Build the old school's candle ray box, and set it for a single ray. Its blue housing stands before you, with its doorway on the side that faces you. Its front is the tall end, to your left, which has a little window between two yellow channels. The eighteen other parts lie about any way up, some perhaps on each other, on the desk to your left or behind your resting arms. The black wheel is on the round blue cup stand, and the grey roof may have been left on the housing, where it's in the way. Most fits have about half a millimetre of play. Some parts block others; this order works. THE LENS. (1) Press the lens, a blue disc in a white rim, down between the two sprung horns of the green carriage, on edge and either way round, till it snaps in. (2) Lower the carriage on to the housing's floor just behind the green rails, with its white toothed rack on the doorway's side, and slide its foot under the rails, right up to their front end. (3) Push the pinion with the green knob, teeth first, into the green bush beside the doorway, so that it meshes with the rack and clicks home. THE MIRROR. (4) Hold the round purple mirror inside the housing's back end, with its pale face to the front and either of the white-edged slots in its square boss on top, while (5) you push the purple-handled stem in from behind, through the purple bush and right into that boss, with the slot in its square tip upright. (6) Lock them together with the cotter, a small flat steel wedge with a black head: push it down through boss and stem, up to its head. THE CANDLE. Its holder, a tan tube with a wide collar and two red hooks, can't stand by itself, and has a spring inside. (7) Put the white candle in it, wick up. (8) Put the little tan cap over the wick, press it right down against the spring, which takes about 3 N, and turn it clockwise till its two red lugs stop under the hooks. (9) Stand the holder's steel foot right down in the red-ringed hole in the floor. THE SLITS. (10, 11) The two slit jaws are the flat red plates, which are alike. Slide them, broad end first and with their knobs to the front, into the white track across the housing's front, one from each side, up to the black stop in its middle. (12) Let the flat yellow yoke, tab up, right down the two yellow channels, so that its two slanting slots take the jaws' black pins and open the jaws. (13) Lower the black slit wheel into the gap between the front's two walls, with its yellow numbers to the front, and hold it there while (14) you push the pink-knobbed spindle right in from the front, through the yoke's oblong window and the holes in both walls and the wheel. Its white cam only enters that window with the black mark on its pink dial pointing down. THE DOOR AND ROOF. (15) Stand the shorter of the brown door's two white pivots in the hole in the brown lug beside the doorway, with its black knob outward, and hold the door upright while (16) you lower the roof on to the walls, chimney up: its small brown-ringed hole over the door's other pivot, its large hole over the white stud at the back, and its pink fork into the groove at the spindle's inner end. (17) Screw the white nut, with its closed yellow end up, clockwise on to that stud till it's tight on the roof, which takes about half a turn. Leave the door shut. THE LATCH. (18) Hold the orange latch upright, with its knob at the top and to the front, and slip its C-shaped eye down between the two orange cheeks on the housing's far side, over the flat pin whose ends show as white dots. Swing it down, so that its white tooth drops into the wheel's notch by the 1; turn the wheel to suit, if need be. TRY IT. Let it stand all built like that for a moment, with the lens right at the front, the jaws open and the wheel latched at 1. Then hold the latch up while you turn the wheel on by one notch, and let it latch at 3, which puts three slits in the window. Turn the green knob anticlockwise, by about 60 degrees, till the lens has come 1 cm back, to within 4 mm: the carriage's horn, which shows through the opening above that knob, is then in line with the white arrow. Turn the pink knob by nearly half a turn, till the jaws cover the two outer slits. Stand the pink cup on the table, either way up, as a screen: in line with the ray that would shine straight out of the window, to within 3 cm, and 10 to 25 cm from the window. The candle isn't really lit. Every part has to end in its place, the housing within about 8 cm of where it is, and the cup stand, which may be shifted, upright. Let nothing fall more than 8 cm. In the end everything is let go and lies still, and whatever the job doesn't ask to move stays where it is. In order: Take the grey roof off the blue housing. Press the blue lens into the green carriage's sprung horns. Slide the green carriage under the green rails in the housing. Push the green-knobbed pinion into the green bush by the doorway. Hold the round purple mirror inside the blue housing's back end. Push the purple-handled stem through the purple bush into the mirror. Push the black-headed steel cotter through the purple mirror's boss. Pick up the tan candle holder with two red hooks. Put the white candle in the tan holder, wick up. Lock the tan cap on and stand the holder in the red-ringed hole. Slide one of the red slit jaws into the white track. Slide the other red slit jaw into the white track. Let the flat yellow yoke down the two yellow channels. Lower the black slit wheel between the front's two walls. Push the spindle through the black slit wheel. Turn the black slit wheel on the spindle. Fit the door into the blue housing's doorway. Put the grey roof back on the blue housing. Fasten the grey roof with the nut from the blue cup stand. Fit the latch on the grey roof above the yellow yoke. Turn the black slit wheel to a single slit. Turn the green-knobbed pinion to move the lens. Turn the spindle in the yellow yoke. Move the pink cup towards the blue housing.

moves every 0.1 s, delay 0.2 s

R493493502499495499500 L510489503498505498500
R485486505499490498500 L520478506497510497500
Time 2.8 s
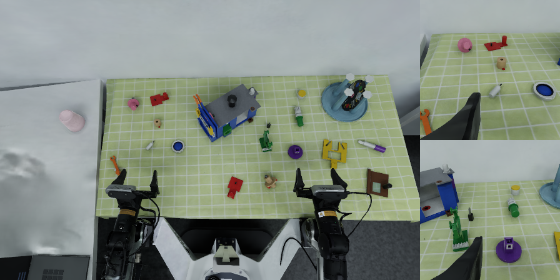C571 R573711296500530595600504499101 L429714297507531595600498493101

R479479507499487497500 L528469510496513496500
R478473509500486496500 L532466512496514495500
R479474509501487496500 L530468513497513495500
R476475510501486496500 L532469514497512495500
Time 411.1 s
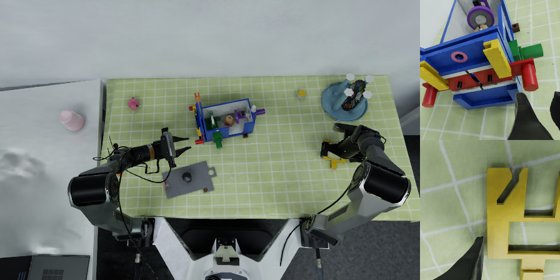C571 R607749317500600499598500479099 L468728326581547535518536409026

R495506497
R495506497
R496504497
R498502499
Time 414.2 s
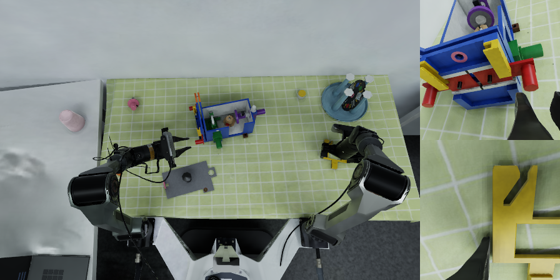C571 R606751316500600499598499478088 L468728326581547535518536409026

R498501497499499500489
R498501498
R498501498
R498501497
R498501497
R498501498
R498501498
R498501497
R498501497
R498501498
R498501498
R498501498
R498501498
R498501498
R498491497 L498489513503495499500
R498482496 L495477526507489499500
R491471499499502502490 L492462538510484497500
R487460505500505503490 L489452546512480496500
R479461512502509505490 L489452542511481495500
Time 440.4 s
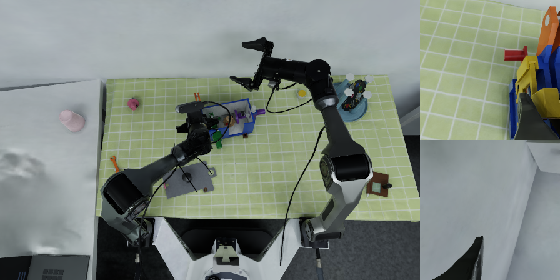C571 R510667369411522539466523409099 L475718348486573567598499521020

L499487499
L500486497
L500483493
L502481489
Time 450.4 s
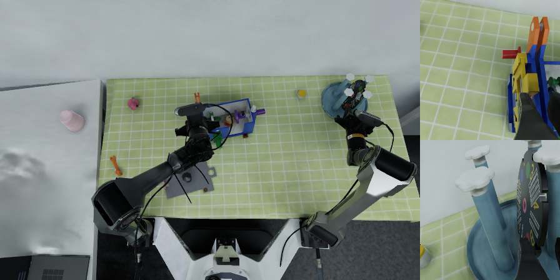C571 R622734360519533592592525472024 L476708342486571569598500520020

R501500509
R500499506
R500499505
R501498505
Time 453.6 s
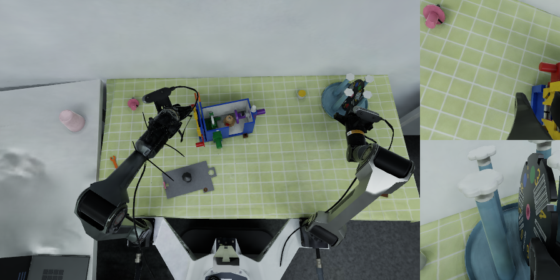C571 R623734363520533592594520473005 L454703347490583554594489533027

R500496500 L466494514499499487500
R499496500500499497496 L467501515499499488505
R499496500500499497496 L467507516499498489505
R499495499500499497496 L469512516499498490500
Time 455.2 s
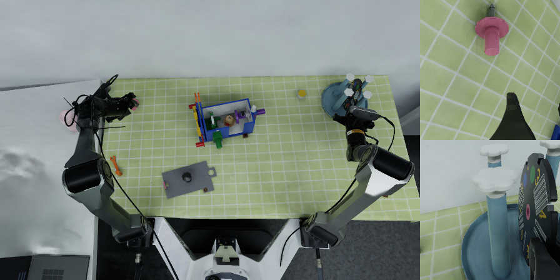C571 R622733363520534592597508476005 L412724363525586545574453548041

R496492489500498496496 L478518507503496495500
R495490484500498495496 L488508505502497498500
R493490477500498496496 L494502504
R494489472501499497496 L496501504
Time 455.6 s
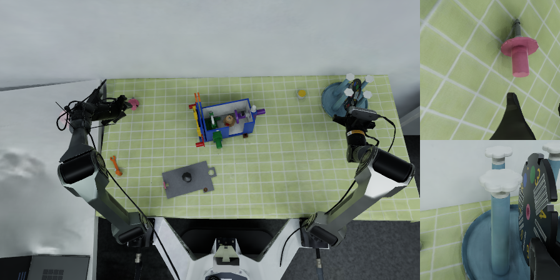C571 R621731361520534592597504477005 L404731365530583547568447551041

R495488469 L497501503
R494488467 L498502503
R494487467 L498502502
R493486467 L499501502
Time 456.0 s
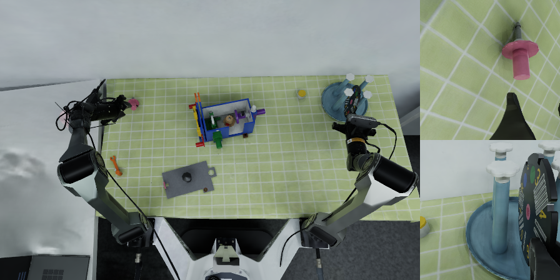C571 R619729352520535591598501478005 L404731365530583548567446551041

R495489478
R495489480
R495488481
R495488480
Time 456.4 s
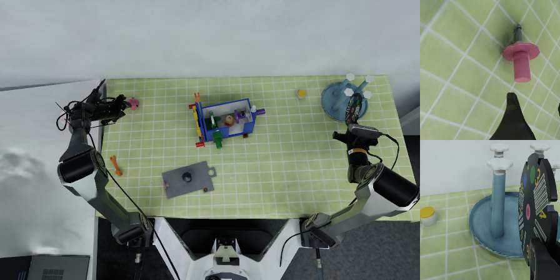C571 R617727343520535592598500478005 L403732366529582549567446551041

R496491486
R496492488
R497491489
R497491489
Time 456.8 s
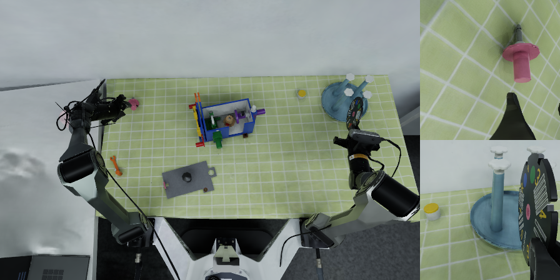C571 R616724338521534592598499479005 L403732366529582549567446551041

R497492490
R496492490
R497493490
R497494490500500502496
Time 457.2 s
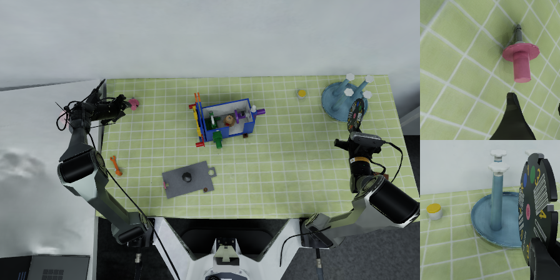C571 R616722336520533592598499479005 L403732366529582549567446551041

R497496493
R498498495
R498500496
R499500496
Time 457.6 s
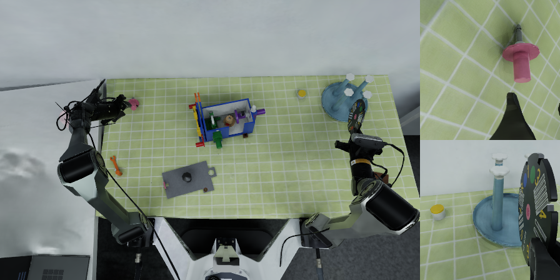C571 R615720334520533592598499479005 L403732366529582549567446551041

R499499497
R499499497
R499499497
R499500498
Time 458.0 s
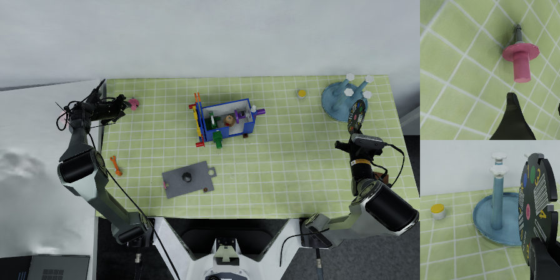C571 R615720333520534592598500479005 L403732366529582549567446551041

hold
hold
hold
hold
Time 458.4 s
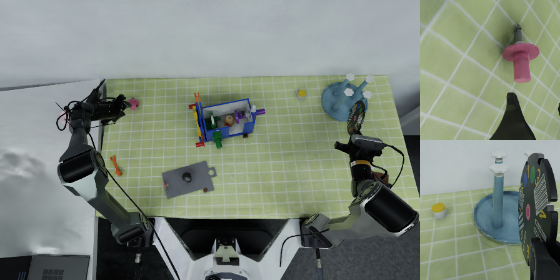C571 R615721333520534592598500479005 L403732366529582549567446551041

L502508505501501501500
L504516510
L503515509
L504515509
L503512509
L503512509501501501500
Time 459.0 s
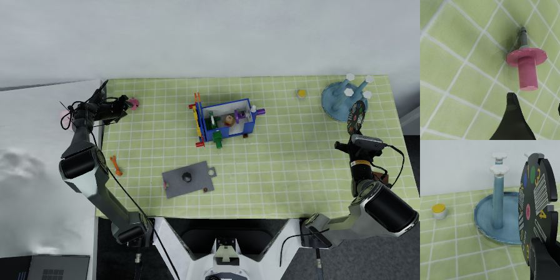C571 R615720333520534592598500479005 L404736368529582549568446550041

L503509507
L503507505
L503506505
L503507505
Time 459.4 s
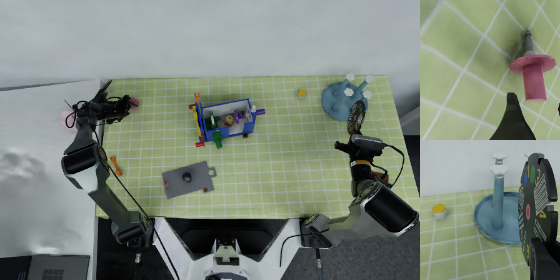C571 R615720333520534592598500479005 L405740370529582549568446550041

L503506505
L503505504
L503505504
L503503503
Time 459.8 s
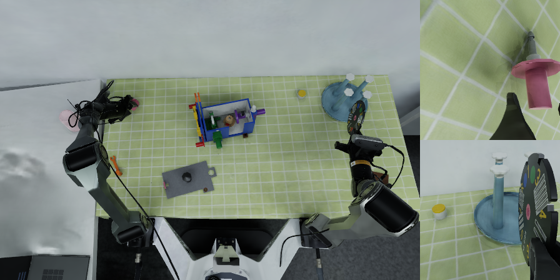C571 R615720333520534592598500479005 L405742372529582549568446550041

L502502502
hold
hold
hold
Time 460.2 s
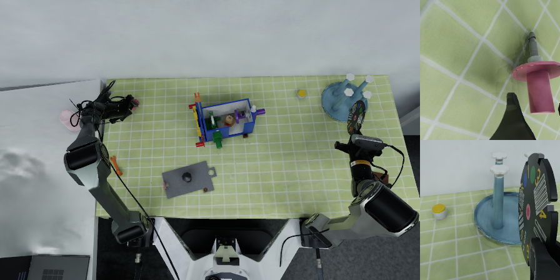C571 R615720333520534592598500479005 L406743372529582549568446550041

L502500501
L504500501
L503500501
hold
L501500500500499500468
L500500499500499500468
L500500499500499499482
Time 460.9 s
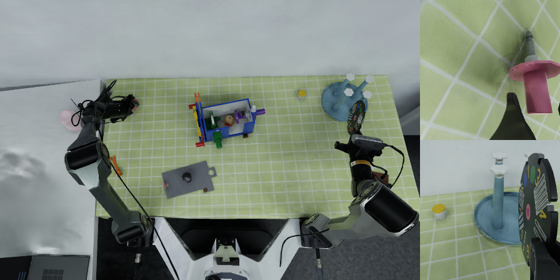C571 R615720333520534592598500479005 L407743373529582549569447549034

L500500499500499499490
L500500498499499499490
L500500498499500500490
hold
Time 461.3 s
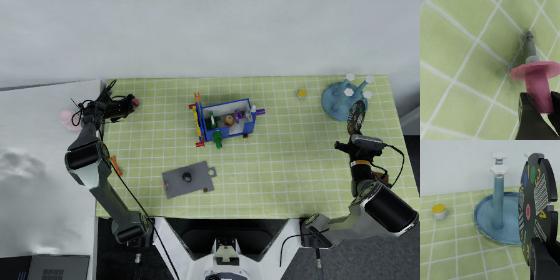C571 R615720333520534592598500479005 L407743373529582550568446549020

hold
hold
hold
R486500506497496501496 L501490499
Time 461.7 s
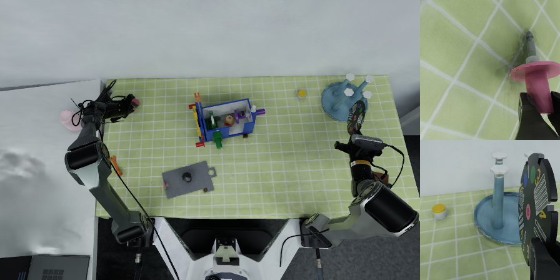C571 R615720333520534592598500479005 L407743373528582550568446549020

R472500511495492502496 L501481498
R475501510495493502496 L500482499
R472500510493492501496 L499478501501501502490
R467498512492491500496 L498475503502501505490
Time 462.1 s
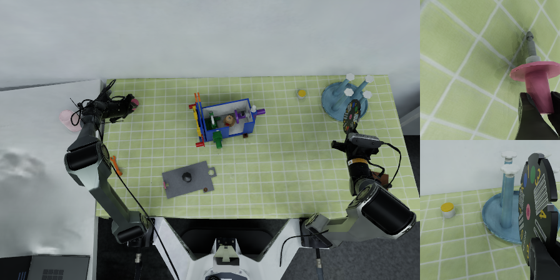C571 R610720334515536592599502483005 L407741372528583549568447551020

R468498512492492500496 L498475503502501506490
R466496510492492499496 L496481504502501510490
R463494509491492499496 L495489505502501513490
R460492509490492499496 L494494506503501515490
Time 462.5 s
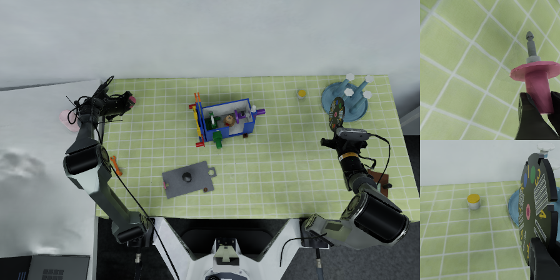C571 R599720337506544590600502492005 L405735372524584549571450550020

R473494507493495499496 L493495506504500511490
R474491504494497498496 L493497506504501511490
R471486503495497497496 L494498506505502513490
R465482504494497496496 L494499507505502515490
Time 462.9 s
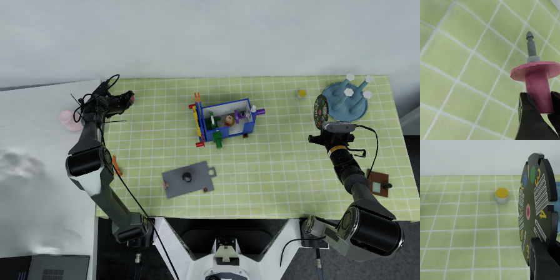C571 R587718339498552586600501501005 L404734373514586550578459548020

R477486504496499498496 L496498507505501511490
R478484502497500498496 L494496507505502511490
R475479501498501498496 L493494507506503512490
R469473500498501497496 L493493507507504515490
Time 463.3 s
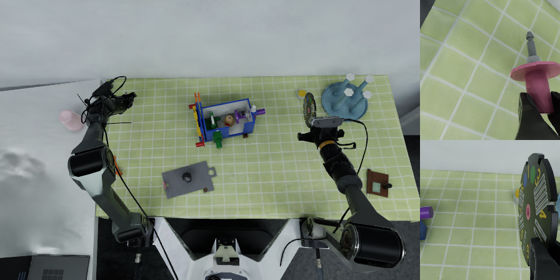C571 R577714340496556583600498506005 L403735374505585552584468544020

R479480501 L495494506506503511490
R480479500499503499496 L494493506507503511490
R477476499500504499496 L493491506508504512490
R472469498501504498496 L493489506508505514490
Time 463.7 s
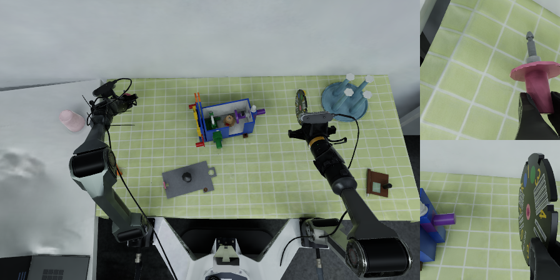C571 R568708340497558581600497506005 L402735374496583556589477539020

R482475500502503499496 L495490506506504510490
R481477500501503499496 L495489505507504510490
R476477499499503500496 L495488504508505511490
R469474499498504501496 L494487504509506513490
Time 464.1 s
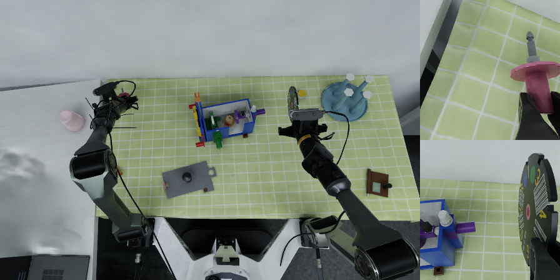C571 R559701339498558582600497505005 L400734375490579561593486534020

R464480501496504501496 L494486503509507514490
R462488502494503500496 L494485503509508514490
R461493502493502500496 L495485502509508514490
R475496501494502499496 L496487503507505509490
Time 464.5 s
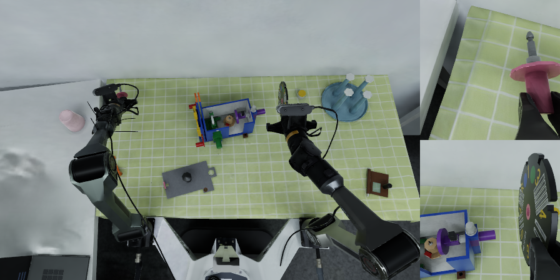C571 R548693340498559581600498503005 L398732374485573566596496526020

R474496501495502499496 L496487502507505510490
R468495500494501499496 L495485501507506512490
R461493500494500499496 L494484499508507514490
R472495500496500499496 L494486501507504510490
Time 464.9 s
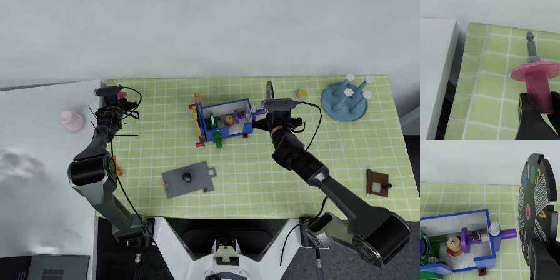C571 R537691340498564577600500503005 L398730374483568572598505518020

R473495499496500498496 L495486500507505510490
R468494499496499497496 L496485500507506511490
R461492498495498498496 L497484499507508513490
R472494498496498498496 L498486500506506510490
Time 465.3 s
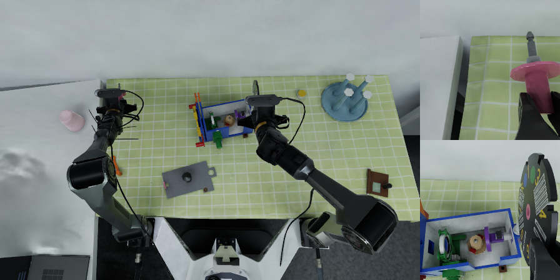C571 R525690341496567574600501504005 L397728373481562576598515512020

R473494498497498498496 L500486500506507510490
R468494498497498497496 L502486499506508510490
R461491498497497498496 L503485499507510512490
R472494497497498498496 L502487500506507509490
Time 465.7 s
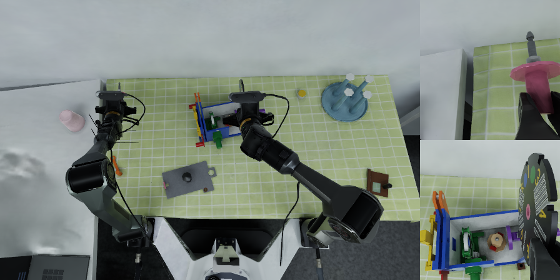C571 R514687341494570571600502507005 L397725372482557580597524505020

R472494497498497498496 L504488500506508509490
R468493498498497498496 L506488499506509510490
R461492498498496498496 L508487499506511512490
R473495497498497498496 L505488500505508509490
